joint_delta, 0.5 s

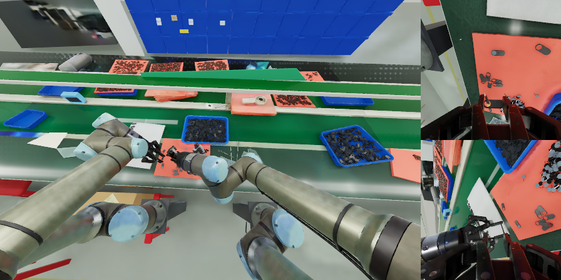R joints 126 -90 138 -186 -68 -92, 272 187 217, 32 71 -63, -50 -43 -75, 30. L joints 87 -98 134 -111 -124 92, 291 272 127, -25 -54 -81, 97 -7 -25, 34. Camera 95 -11 773, 44 1 -90, 2 -100 0

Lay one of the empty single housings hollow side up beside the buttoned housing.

R541447407800413438499 L344396591376693298466
